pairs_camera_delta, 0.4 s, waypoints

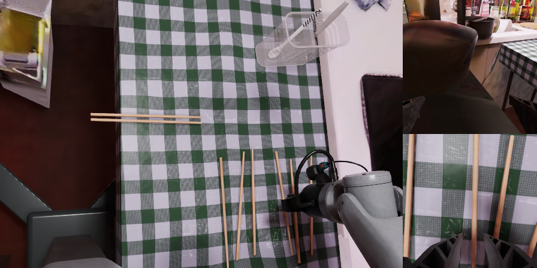R 204 151 911, -31 15 94, 94 -9 33, 19. L -582 18 527, 20 -83 53, 91 36 21, 83. Camera 857, 31 -15 -94

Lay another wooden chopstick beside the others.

R: position x=-6 y=+5 z=+27 rotation rx=-0.1 ry=+0.0 rz=-0.1 grip=+1
